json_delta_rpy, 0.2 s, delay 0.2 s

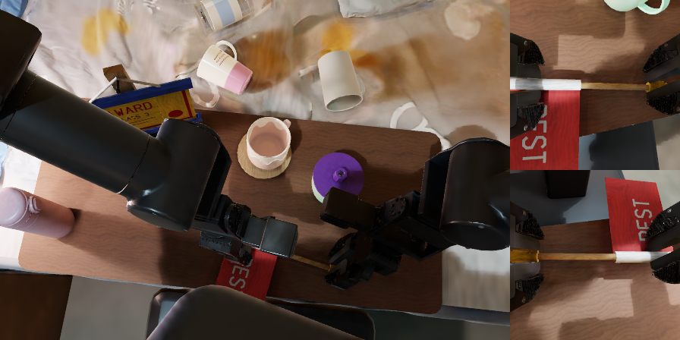R 207 -119 113, -26 36 -90, 92 -17 -34, 14. L 237 42 120, -6 -27 -96, -98 18 1, 14. Camera 164 24 925, 26 3 -97, 10 -99 0

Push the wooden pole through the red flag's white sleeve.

{"right": {"position": {"x": 1.2, "y": 4.3, "z": -0.6}, "grip": 0.00}, "left": {"grip": 0.00}}
